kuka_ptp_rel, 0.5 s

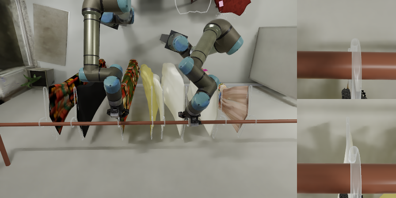R joints -113 -115 71 -79 -63 -214, -389 -411 1045, -63 -22 -74, -34 94 0, 7. L joints -71 -96 76 -132 -88 -180, -532 -26 1046, -83 -30 -47, -34 94 0, 7. Camera -7 -1 2011, -33 -14 -93, 34 -94 2

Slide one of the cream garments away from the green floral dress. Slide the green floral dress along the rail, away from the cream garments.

R: PTP_REL {A1 2.67, A2 -0.17, A3 0.37, A4 -1.29, A5 -1.48, A6 2.47}
R: GRIP(0.4)
L: PTP_REL {A1 -4.42, A2 -1.19, A3 1.04, A4 0.31, A5 3.93, A6 -2.08}
L: GRIP(0.0)
